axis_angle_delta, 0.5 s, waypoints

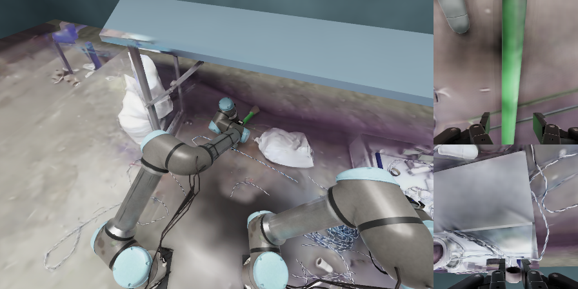R 344 -873 191, 76 -42 -50, 48 88 0, 22. L 844 -162 95, 41 -29 -87, 57 82 0, 58. Camera -49 -37 979, 62 0 -78, 3 -100 2

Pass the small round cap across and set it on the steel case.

right position: -0.2 -0.3 -2.0; rotation: 0.76 -0.17 -0.62 0.6; gripper: 4.0
left position: 0.1 0.0 -0.1; rotation: 0.66 -0.51 0.55 0.1; gripper: 5.8
